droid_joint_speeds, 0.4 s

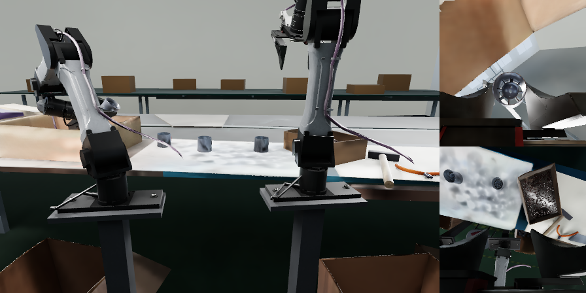R joints -11 85 110 -88 -6 -11, 269 -271 307, 47 1 -88, 3 -100 0, 87. L joints 38 129 98 -64 72 -55, 421 338 155, 56 -77 -30, 78 38 50, 54. Camera -565 52 286, 96 -10 -27, -11 -99 0

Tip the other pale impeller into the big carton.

[0.00, 0.00, 0.00, 0.00, 0.00, 0.00, 0.00, -0.20, -0.73, -0.46, 0.79, -1.20, 0.17, 0.50]
